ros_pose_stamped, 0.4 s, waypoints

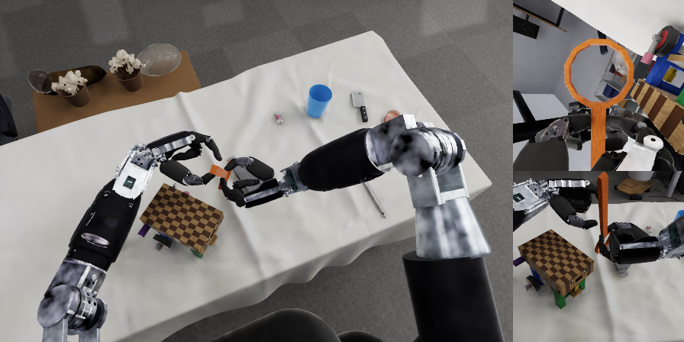R 432 -69 139, 73 69 -3, -64 66 -39, 15, tips 27 23 142, 16 60 140, 2 26 75, -14 30 76, -32 34 79. L 433 -54 184, -60 -75 -29, 64 -66 38, 25, tips -16 24 140, -5 73 136, 6 33 70, 22 35 69, 39 39 70. Camera 125 -7 764, 41 -18 -89, -39 -92 1
right_pose: {position: {x: 0.4316, y: -0.0693, z: 0.1386}, orientation: {x: -0.395, y: 0.600, z: 0.122, w: 0.685}}
right_gripper: {position: 0.0147}
right_thumb: {thumb_x: 0.0272, thumb_y: 0.0228, thumb_z: 0.1420}
right_index: {index_x: 0.0160, index_y: 0.0603, index_z: 0.1397}
right_middle: {middle_x: 0.0018, middle_y: 0.0264, middle_z: 0.0746}
right_ring: {ring_x: -0.0144, ring_y: 0.0297, ring_z: 0.0761}
right_little: {little_x: -0.0317, little_y: 0.0335, little_z: 0.0787}
left_pose: {position: {x: 0.4327, y: -0.0543, z: 0.1840}, orientation: {x: 0.780, y: 0.192, z: -0.473, w: 0.361}}
left_gripper: {position: 0.0249}
left_thumb: {thumb_x: -0.0155, thumb_y: 0.0242, thumb_z: 0.1401}
left_index: {index_x: -0.0052, index_y: 0.0727, index_z: 0.1361}
left_middle: {middle_x: 0.0057, middle_y: 0.0330, middle_z: 0.0695}
left_ring: {ring_x: 0.0221, ring_y: 0.0346, ring_z: 0.0686}
left_little: {little_x: 0.0387, little_y: 0.0388, little_z: 0.0695}

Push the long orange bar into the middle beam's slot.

right_pose: {position: {x: 0.4317, y: -0.0695, z: 0.1383}, orientation: {x: -0.395, y: 0.601, z: 0.122, w: 0.684}}
right_gripper: {position: 0.0000}
right_thumb: {thumb_x: 0.0272, thumb_y: 0.0226, thumb_z: 0.1421}
left_pose: {position: {x: 0.4229, y: -0.0645, z: 0.1678}, orientation: {x: 0.781, y: 0.190, z: -0.475, w: 0.359}}
left_gripper: {position: 0.0314}
left_thumb: {thumb_x: -0.0155, thumb_y: 0.0245, thumb_z: 0.1400}
left_index: {index_x: -0.0052, index_y: 0.0719, index_z: 0.1359}
